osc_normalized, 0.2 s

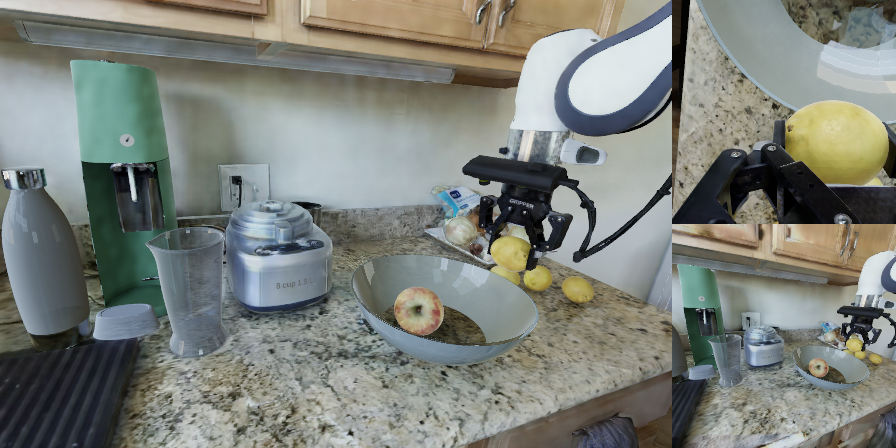R 466 149 145, 1 -1 -100, 98 19 0, 65. Camera 97 650 370, 87 -38 -32, -39 -92 5

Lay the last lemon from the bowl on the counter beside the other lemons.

[-0.026, -0.185, 0.001, -0.001, -0.007, 0.038, 0.42]
